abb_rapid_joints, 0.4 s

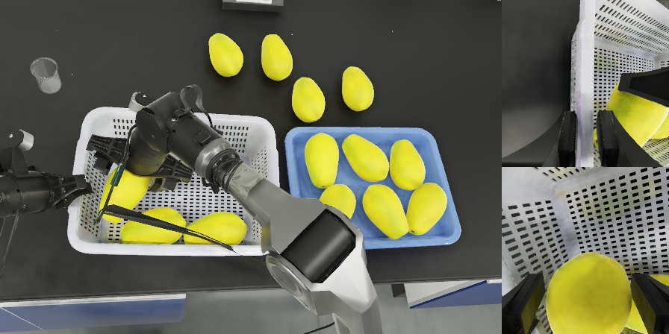R joints 42 125 -106 13 65 52, 328 62 104, 5 26 -96, -23 -94 -27, 65. L joints -6 87 -40 -59 35 34, 302 150 105, 39 -54 -75, -3 -82 57, 15. Camera -3 -1 859, 42 -17 -89, -6 -99 16
T_ROB_R: MoveAbsJ [41.6,125.4,-105.9,12.8,65.2,51.9], vmax, fine, tool0;
T_ROB_R: g_MoveTo 64.9;
T_ROB_L: MoveAbsJ [-6.5,86.9,-39.9,-59.4,34.8,33.7], vmax, fine, tool0;
T_ROB_L: g_MoveTo 14.8;

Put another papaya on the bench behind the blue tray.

T_ROB_R: MoveAbsJ [33.6,114.7,-102.0,11.3,64.8,41.6], vmax, fine, tool0;
T_ROB_R: g_MoveTo 48.4;
T_ROB_L: MoveAbsJ [-6.5,87.3,-39.7,-58.6,34.9,33.5], vmax, fine, tool0;
T_ROB_L: g_MoveTo 0.0;
